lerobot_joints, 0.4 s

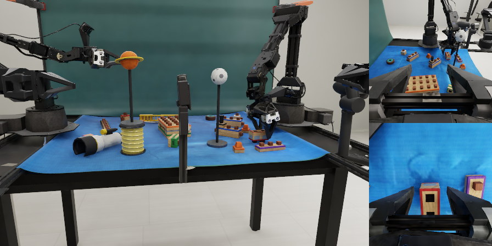R joints 34 1 49 8 53 -157, -137 -310 32, 2 -24 -97, -100 -9 0, 53. L joints 0 -53 71 -2 -15 -1, -1 185 287, 0 -100 -5, -100 -1 5, 56. Camera -979 107 274, 96 -14 -22, -15 -99 0
{"right_j1.pos": 33.9, "right_j2.pos": 0.7, "right_j3.pos": 49.3, "right_j4.pos": 8.5, "right_j5.pos": 53.1, "right_j6.pos": -156.9, "right_grip.pos": 93, "left_j1.pos": -0.5, "left_j2.pos": -53.2, "left_j3.pos": 71.4, "left_j4.pos": -2.3, "left_j5.pos": -15.4, "left_j6.pos": -0.7, "left_grip.pos": 100}

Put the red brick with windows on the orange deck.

{"right_j1.pos": 33.7, "right_j2.pos": 0.9, "right_j3.pos": 49.2, "right_j4.pos": 8.8, "right_j5.pos": 53.1, "right_j6.pos": -157.9, "right_grip.pos": 36, "left_j1.pos": -0.5, "left_j2.pos": -53.2, "left_j3.pos": 71.4, "left_j4.pos": -2.3, "left_j5.pos": -15.4, "left_j6.pos": -0.7, "left_grip.pos": 100}
